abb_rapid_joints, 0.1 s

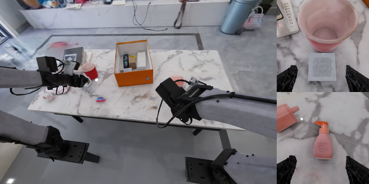R joints 45 78 39 -36 43 70, 254 -220 82, 61 -36 -70, -51 -86 -1, 76. L joints 16 88 37 2 19 20, 367 358 58, 69 -14 -71, -20 -98 1, 75. Camera -41 -76 552, 56 15 -81, 14 -99 -8
T_ROB_R: MoveAbsJ [45.3,78.1,39.0,-35.8,43.0,69.8], vmax, fine, tool0;
T_ROB_R: g_MoveTo 76.2;
T_ROB_L: MoveAbsJ [16.4,88.1,37.1,2.4,18.9,20.2], vmax, fine, tool0;
T_ROB_L: g_MoveTo 74.7;

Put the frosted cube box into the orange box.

T_ROB_R: MoveAbsJ [45.3,78.1,39.0,-35.9,43.0,69.8], vmax, fine, tool0;
T_ROB_R: g_MoveTo 74.9;
T_ROB_L: MoveAbsJ [15.8,90.6,36.6,5.9,18.2,19.6], vmax, fine, tool0;
T_ROB_L: g_MoveTo 75.7;
